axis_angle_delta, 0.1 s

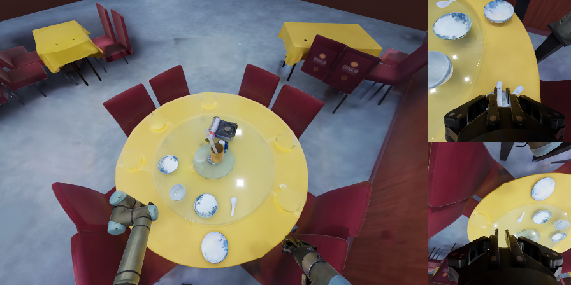R 369 -303 407, 46 1 -89, -1 100 0, 19. L 469 423 84, -13 -35 -93, -94 35 0, 24. Camera 312 24 1224, 55 3 -83, 5 -100 0

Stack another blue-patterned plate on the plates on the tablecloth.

right gripper: 2.0
left position: 0.1 0.1 4.7; rotation: 0.23 -0.73 -0.64 0.3; gripper: 2.4
